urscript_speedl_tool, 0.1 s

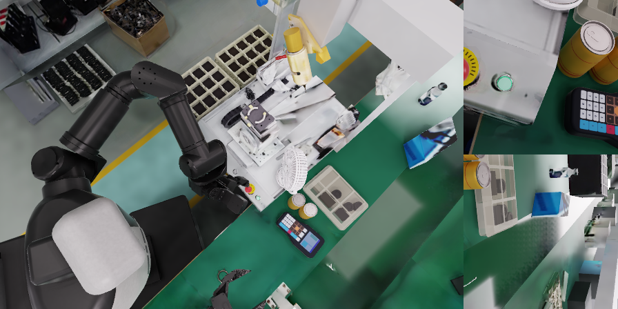R 90 978 -111, 87 22 45, 46 -1 -89, 92. L 45 1048 198, 54 84 6, -47 36 -80, 46. Camera 1227, 0 95 31, 100 0 0

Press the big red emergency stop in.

speedl(in_tool([0.059, 0.011, -0.002, -0.02, 0.23, 0.03]), a=5) # right
rq_move(0) # right
speedl(in_tool([0.002, 0.000, 0.012, -0.03, 0.05, -0.02]), a=5) # left
rq_move(254) # left
